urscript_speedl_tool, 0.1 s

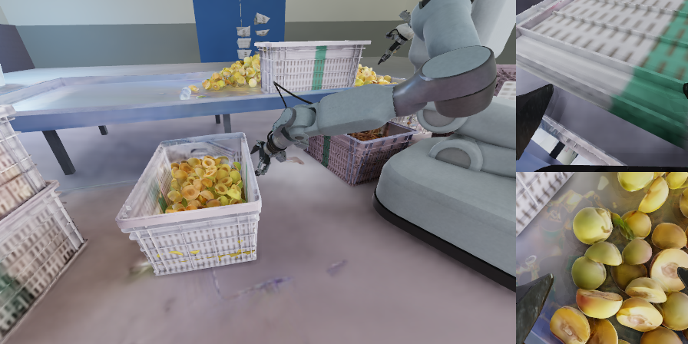R 704 130 1429, -40 84 38, 62 -5 78, 101. L -36 428 780, -54 72 44, 2 53 -85, 101. Camera 662, -1 51 86, 100 2 0

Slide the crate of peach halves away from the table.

speedl(in_tool([0.000, 0.000, 0.000, 0.00, 0.00, 0.00]), a=5) # right
rq_move(0) # right
speedl(in_tool([0.020, -0.020, 0.029, 0.01, 0.00, 0.05]), a=5) # left
rq_move(0) # left
